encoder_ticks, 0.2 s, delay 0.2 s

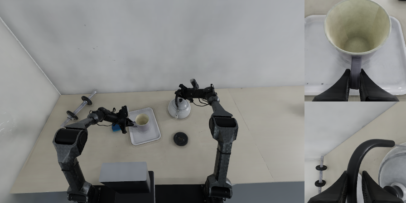R joints -7 129 -102 68 55 -18, 559 -198 158, 49 68 -54, -14 -55 -83, 20. L joints -8 113 -68 -55 47 108, 386 117 78, 16 -62 -77, -97 -24 -1, 12. Camera -83 -31 887, 62 1 -78, -2 -100 -3
1972,3511,888,2818,2672,1841,20,1957,3339,1274,1419,2582,3282,12

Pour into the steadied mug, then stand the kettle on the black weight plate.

1981,3477,787,2781,2707,1983,6,1957,3339,1274,1419,2582,3282,10
